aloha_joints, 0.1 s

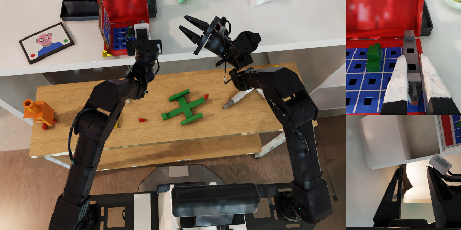R joints 23 141 -84 -72 33 124, 515 -15 159, 52 82 25, -21 40 -89, 31. L joints -27 145 -87 -44 29 -7, 586 119 48, 99 4 -14, 4 -100 -1, 16. Camera 6 55 705, 38 -3 -93, -6 -100 0
[-0.465, 2.534, -1.521, -0.764, 0.507, -0.117, 0.16, 0.398, 2.456, -1.474, -1.264, 0.584, 2.166, 0.31]

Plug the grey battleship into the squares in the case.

[-0.463, 2.551, -1.489, -0.845, 0.496, -0.119, 0.00, 0.398, 2.456, -1.474, -1.264, 0.584, 2.166, 0.32]
